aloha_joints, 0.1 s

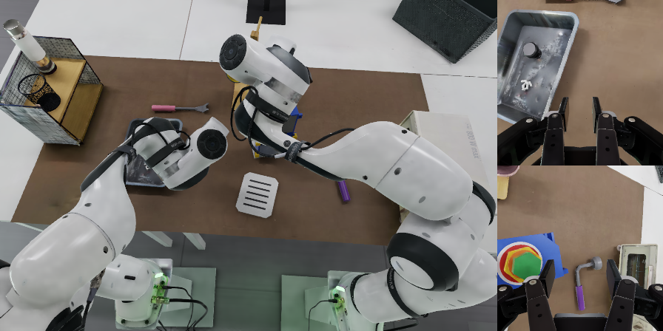R joints 20 6 27 -91 -40 90 39, 524 -99 362, 41 -46 -79, 7 -84 53, 59. L joints -10 -29 -28 -149 20 131 -58, 401 215 175, 40 33 -86, 27 -93 -23, 30. Camera -40 12 1045, 41 1 -91, 6 -100 1
[-0.183, -0.498, -0.492, -2.601, 0.350, 2.285, -1.019, 0.34, 0.358, 0.102, 0.463, -1.580, -0.703, 1.579, 0.681, 0.67]

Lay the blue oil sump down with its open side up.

[-0.200, -0.571, -0.389, -2.628, 0.290, 2.276, -0.931, 0.34, 0.364, 0.042, 0.462, -1.677, -0.780, 1.633, 0.788, 0.67]
